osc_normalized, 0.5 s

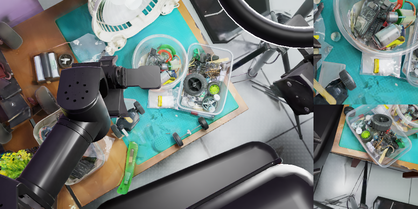R 239 -311 160, 22 27 -94, 20 -95 -22, 33. L 439 12 73, 1 -18 -98, -87 48 -10, 7. Camera 168 58 1246, 16 -9 -98, -51 -86 0

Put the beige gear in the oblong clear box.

[0.000, 0.000, 0.000, 0.000, 0.000, 0.000, 0.36, -0.352, -0.344, 0.381, -0.087, -0.006, -0.088, 1.00]
